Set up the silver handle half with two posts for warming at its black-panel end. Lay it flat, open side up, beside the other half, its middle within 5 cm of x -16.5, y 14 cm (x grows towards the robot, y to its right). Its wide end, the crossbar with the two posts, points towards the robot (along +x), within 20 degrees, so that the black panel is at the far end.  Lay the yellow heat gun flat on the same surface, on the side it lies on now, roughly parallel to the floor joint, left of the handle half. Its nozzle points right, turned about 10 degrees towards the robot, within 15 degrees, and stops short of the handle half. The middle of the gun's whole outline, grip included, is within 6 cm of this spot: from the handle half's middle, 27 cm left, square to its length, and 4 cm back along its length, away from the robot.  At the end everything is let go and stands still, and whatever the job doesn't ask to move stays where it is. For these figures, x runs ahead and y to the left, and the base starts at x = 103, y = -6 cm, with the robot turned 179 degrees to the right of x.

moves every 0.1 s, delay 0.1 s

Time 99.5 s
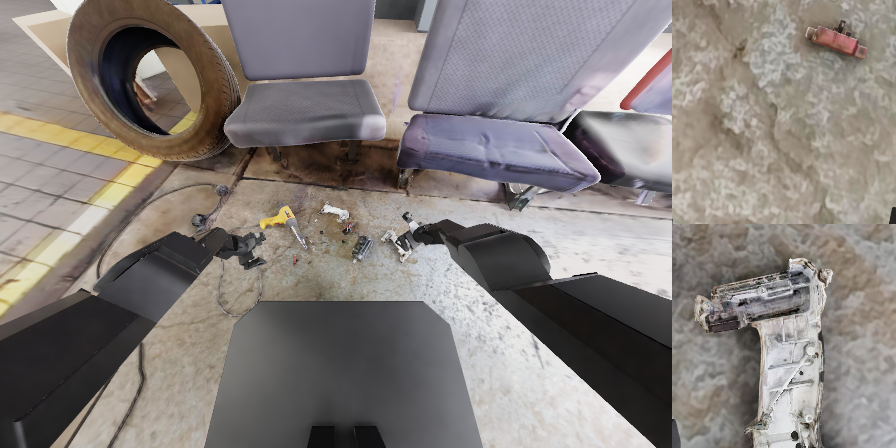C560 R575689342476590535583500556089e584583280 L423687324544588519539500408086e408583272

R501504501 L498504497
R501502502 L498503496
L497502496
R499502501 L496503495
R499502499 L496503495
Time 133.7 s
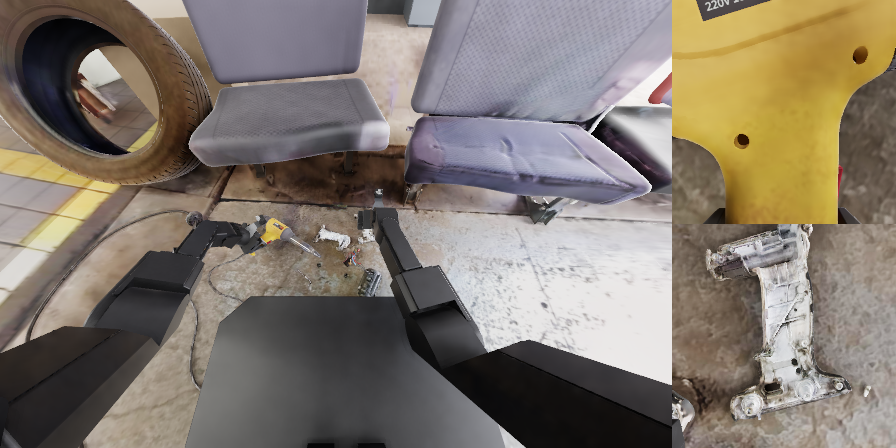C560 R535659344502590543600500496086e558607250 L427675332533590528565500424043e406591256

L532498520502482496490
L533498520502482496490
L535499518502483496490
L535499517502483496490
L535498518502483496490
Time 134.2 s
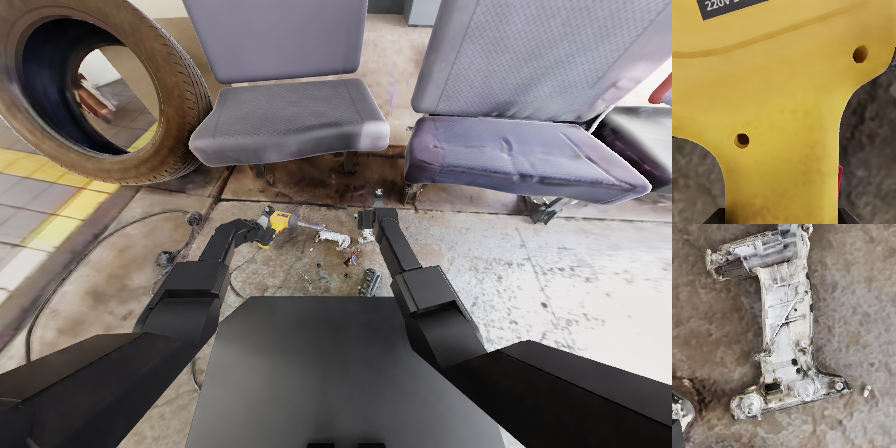C560 R535659344502590543600500496086e558607250 L434675341520590540587502451043e419599253

L534498519502483496490
L534499518501483496490
L529509514501489497490
L525515512501495497490
L517516509499497498490
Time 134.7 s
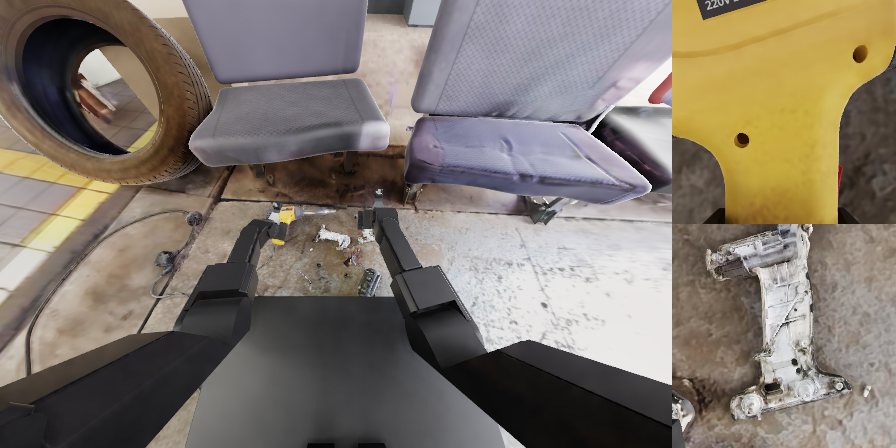C560 R535659344502590543600500496086e558607250 L443678347510588546597501477043e431603253

L514514506
L516511507
L517508508
L517506508
L517505508
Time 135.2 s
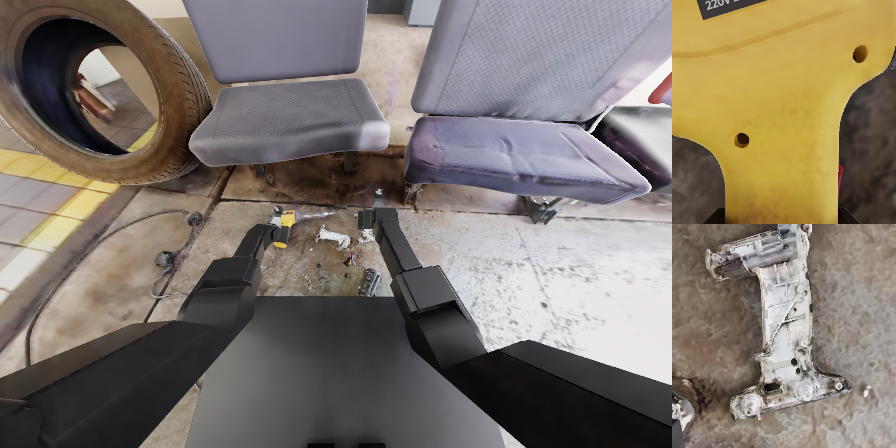C560 R535659344502590543600500496086e558607250 L442685346509588546598500481043e432602258

L517505507
L518505508
L518505507
L518502507
L517500507
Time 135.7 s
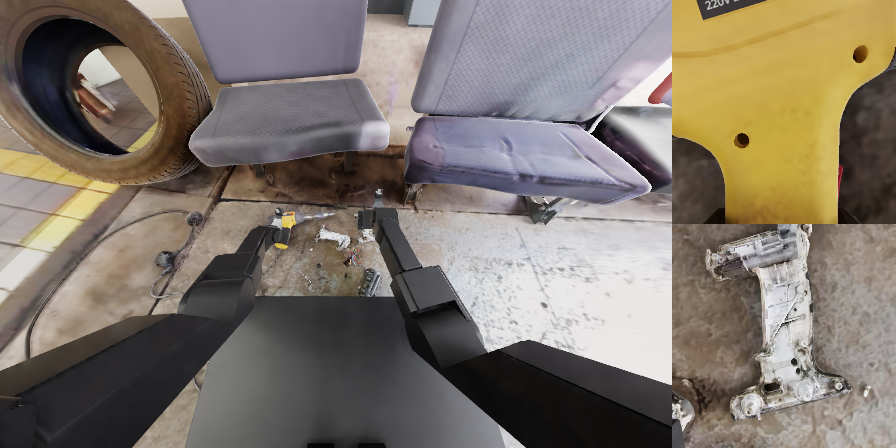C560 R535659344502590543600500496086e558607250 L442688347509588546598500481043e432600262

L517499506
L517498507
L517499506
L517499505
L516499505
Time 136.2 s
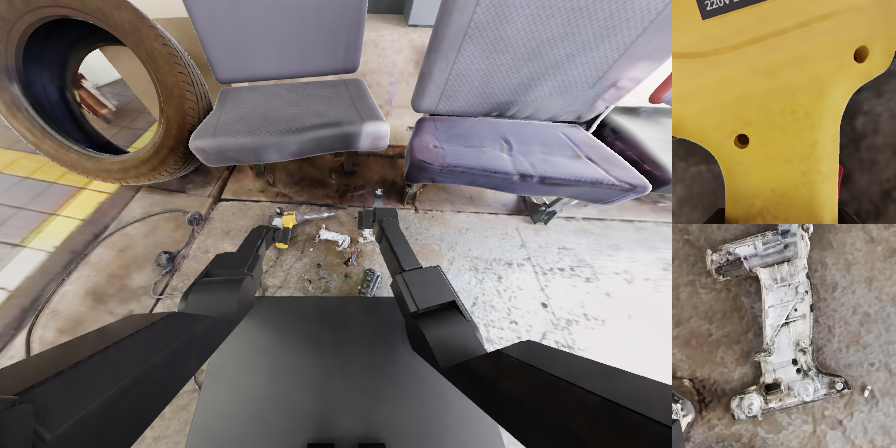C560 R535659344502590543600500496086e558607250 L443688347509588546598500481043e433600263

L510500503
L503499503
L499499502
L498499502
L499499502
L499499502500500500536
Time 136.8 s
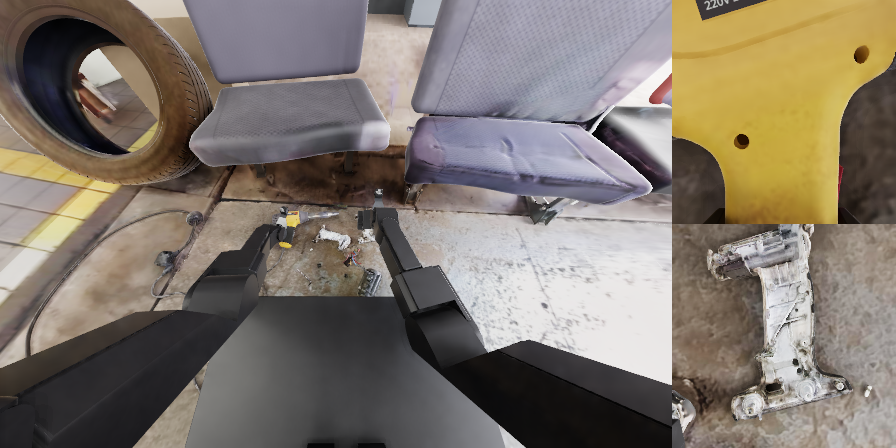C560 R535659344502590543600500496086e558607250 L446688348510589545598499479043e434600264

L499499502500500500536
L498500500500500501528
L498506494499500500508
L499509490
L498508491
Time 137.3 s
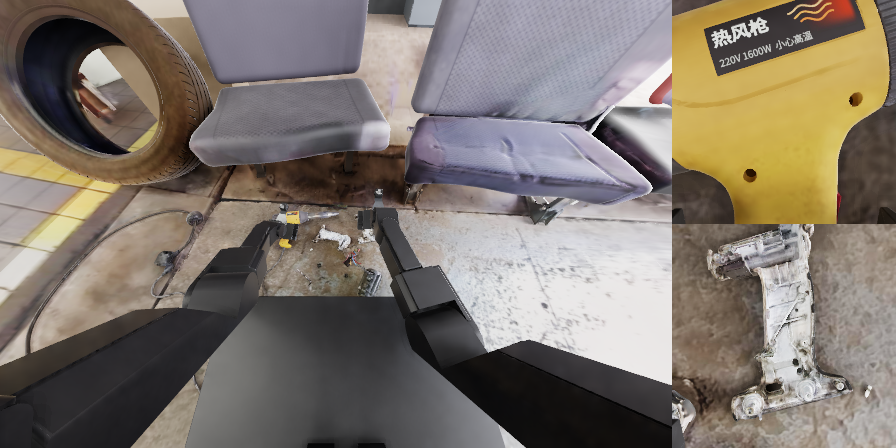C560 R535659344502590543600500496086e558607250 L447685351511587548598499479076e434600263

L498506494
L498498491
L498489489
L497476490
L496465494503498499500
L495454496505498499500
